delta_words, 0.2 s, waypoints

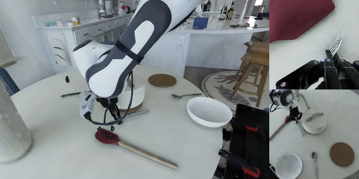R -76 430 457, 23 97 9, -38 1 92, 6. Camera 445, -1 51 86, 100 2 0

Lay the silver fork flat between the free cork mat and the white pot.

R up 7 close 6
